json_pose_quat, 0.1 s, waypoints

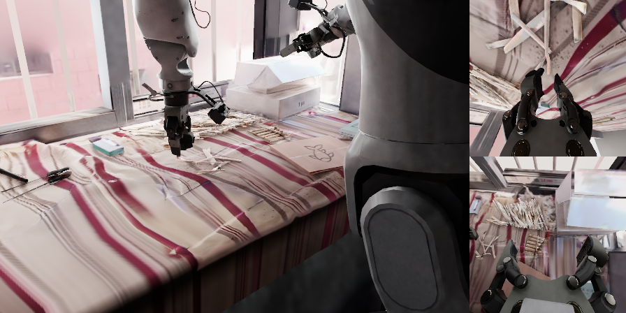R 459 -243 224, 82 13 -56, 14 -99 -3, 121. L 455 157 36, 0 0 -100, -64 76 0, 18. Camera -286 621 397, 69 -60 -40, -65 -76 1
{"right": {"position": [0.459, -0.243, 0.224], "rotation": [0.044, -0.880, -0.053, -0.469], "gripper": 0.121}, "left": {"position": [0.455, 0.157, 0.036], "rotation": [0.000, -0.343, 0.939, 0.001], "gripper": 0.018}}

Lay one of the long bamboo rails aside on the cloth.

{"left": {"position": [0.454, 0.157, 0.031], "rotation": [0.000, -0.342, 0.940, 0.002]}}
